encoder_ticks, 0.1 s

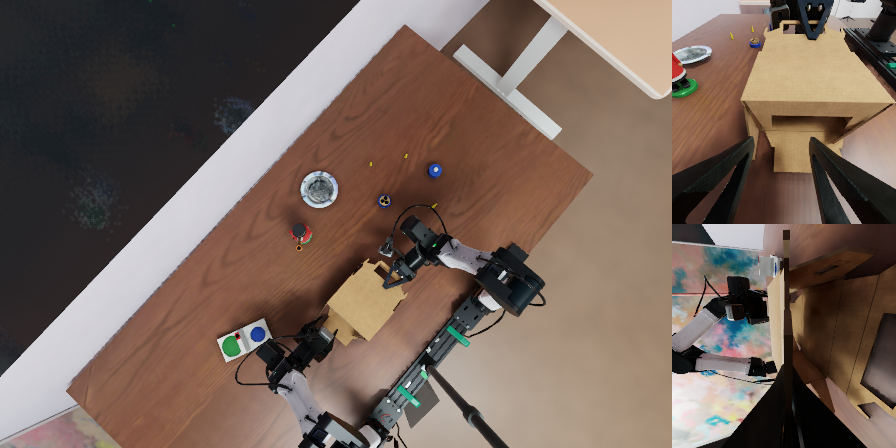R joints 1 97 31 -4 -74 21, 250 -91 94, 10 95 -28, -2 -28 -96, 3. L joints 1 110 57 -41 60 94, 300 115 74, -1 -87 -50, -100 0 1, 55. Camera 358 -5 1345, 10 -9 -99, -75 -66 -1
2055,3152,2401,2007,1211,2283,3,2058,3296,2698,1582,2734,3113,55

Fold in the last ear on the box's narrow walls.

2055,3152,2401,2007,1211,2283,0,2059,3343,2763,1558,2727,3122,56
